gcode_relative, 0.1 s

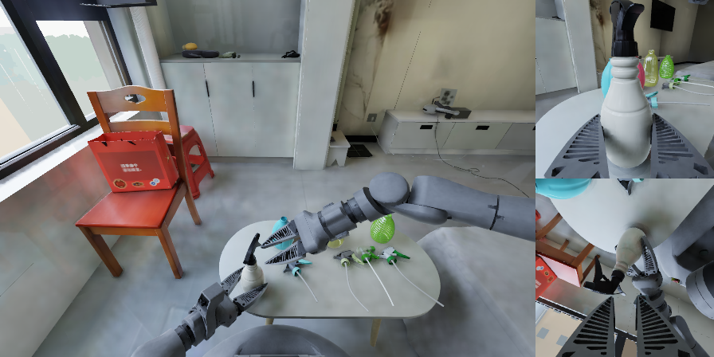R 395 25 228, -1 78 -62, -91 -26 -31, 36. L 424 74 53, 74 -62 -26, -64 -76 0, 81. Base. Camera 41 23 734, 81 1 -59, 0 -100 -1

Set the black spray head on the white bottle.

T1 G91 G1 X3.6 Y4.1 Z6.5 A-6.3 B-1.9 C4.6 S37.8
T2 G91 G1 X0.0 Y0.0 Z0.0 A0.0 B0.0 C0.0 S41.3
